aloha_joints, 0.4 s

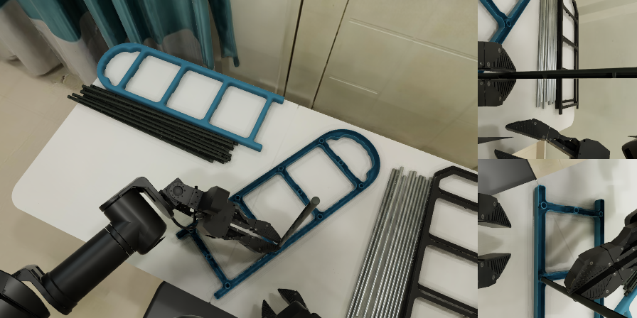R joints -34 -62 95 -140 -55 33 -33, 186 -45 69, 29 50 -81, 86 -50 0, 35. L joints 11 24 -14 -105 -3 2 -65, 294 8 110, 9 -91 -40, -100 -9 -2, 9. Camera 150 28 888, 35 16 -92, 42 -91 0
[0.201, 0.426, -0.237, -1.831, -0.046, 0.039, -1.139, 0.09, -0.599, -1.089, 1.652, -2.450, -0.954, 0.583, -0.573, 0.33]

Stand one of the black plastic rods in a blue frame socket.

[0.213, 0.443, -0.216, -1.826, -0.028, 0.019, -1.151, 0.23, -0.599, -1.089, 1.652, -2.450, -0.954, 0.583, -0.573, 0.32]
